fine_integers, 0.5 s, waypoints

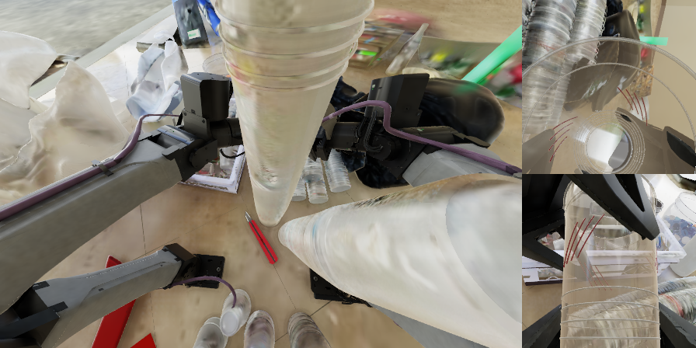R 334 -63 268, 42 82 -39, 90 -33 27, 56. L 343 -12 280, 54 -76 -37, 27 -27 93, 70. Camera 56 -3 557, 47 7 -88, 7 -100 -4
33392,-6303,26783,-17638,-14897,-14145,5592,34348,-1248,28007,18566,6589,3618,6954

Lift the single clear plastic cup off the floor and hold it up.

33487,-6392,26975,-17606,-14922,-14216,5474,33315,118,28578,18582,6620,3524,8690
